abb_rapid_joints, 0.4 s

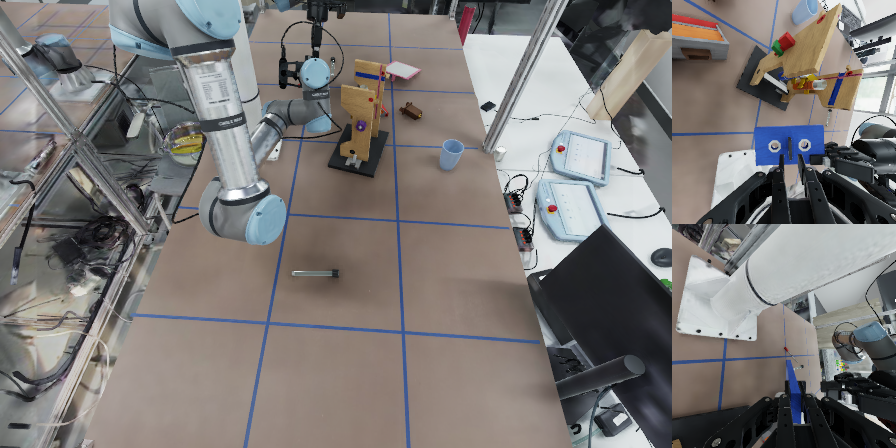R joints 28 -70 115 -33 129 -84, 249 -33 310, -21 80 -56, 4 58 81, 15. L joints -29 -113 -131 -107 -119 -96, 273 66 337, -3 -59 -81, 19 -79 57, 23. Camera 414 -1141 1008, -3 58 -82, 100 6 0
T_ROB_R: MoveAbsJ [28.2,-69.7,114.6,-32.9,129.0,-84.5], vmax, fine, tool0;
T_ROB_R: g_MoveTo 15.1;
T_ROB_L: MoveAbsJ [-28.9,-113.2,-130.9,-107.1,-118.7,-96.0], vmax, fine, tool0;
T_ROB_L: g_MoveTo 23.1;

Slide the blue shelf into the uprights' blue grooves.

T_ROB_R: MoveAbsJ [28.2,-69.7,114.6,-32.8,129.1,-84.5], vmax, fine, tool0;
T_ROB_R: g_MoveTo 0.4;
T_ROB_L: MoveAbsJ [-26.0,-115.0,-125.2,-111.9,-116.5,-98.0], vmax, fine, tool0;
